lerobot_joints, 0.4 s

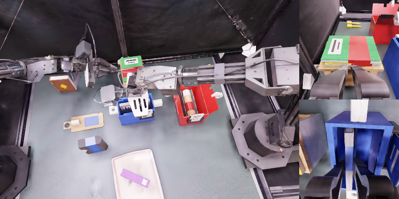R joints -19 20 2 -7 56 -19, 180 -24 95, 15 18 -97, -99 -5 -16, 11. L joints 53 20 23 -100 40 126, 321 41 120, 6 -91 -40, -100 -7 0, 3. Camera -122 -38 732, 43 -6 -90, -14 -99 0
{"right_j1.pos": -18.6, "right_j2.pos": 19.7, "right_j3.pos": 1.9, "right_j4.pos": -7.1, "right_j5.pos": 55.7, "right_j6.pos": -18.9, "right_grip.pos": 20, "left_j1.pos": 52.5, "left_j2.pos": 20.3, "left_j3.pos": 22.9, "left_j4.pos": -99.7, "left_j5.pos": 40.5, "left_j6.pos": 126.3, "left_grip.pos": 6}

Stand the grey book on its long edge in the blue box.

{"right_j1.pos": -18.9, "right_j2.pos": 19.6, "right_j3.pos": 1.8, "right_j4.pos": -6.5, "right_j5.pos": 55.8, "right_j6.pos": -19.4, "right_grip.pos": 48, "left_j1.pos": 52.5, "left_j2.pos": 20.3, "left_j3.pos": 22.9, "left_j4.pos": -99.7, "left_j5.pos": 40.5, "left_j6.pos": 126.3, "left_grip.pos": 4}
